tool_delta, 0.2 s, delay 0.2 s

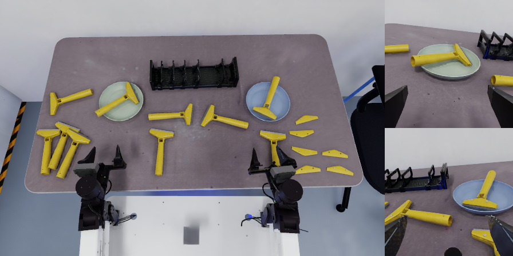R 271 823 224, -16 15 98, 98 14 13, 88. L -317 840 230, -2 23 97, 99 -11 4, 88. Camera 964, 0 94 35, 100 0 0

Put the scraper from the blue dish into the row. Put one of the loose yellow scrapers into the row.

R502507518498489476500 L502485516502492488500
